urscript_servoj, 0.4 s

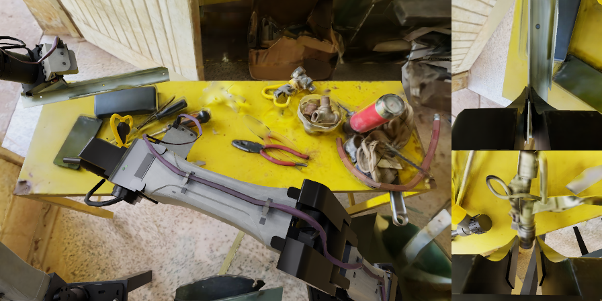R joints 64 135 119 -62 24 95, 261 134 56, 44 -1 -90, -50 -83 -24, 25. L joints 13 123 111 -58 31 92, 495 368 122, 40 -43 -81, -92 -19 -35, 2. Camera 96 -5 613, 38 -4 -92, -5 -100 3
servoj([1.1145, 2.3637, 2.0823, -1.0827, 0.4139, 1.6550]) # right
rq_move(182) # right
servoj([0.2326, 2.1423, 1.9307, -1.0171, 0.5342, 1.5995]) # left
rq_move(249) # left

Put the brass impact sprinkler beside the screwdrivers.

servoj([1.1280, 2.3953, 2.0255, -0.9594, 0.4709, 1.6605]) # right
rq_move(255) # right
rq_move(255) # left
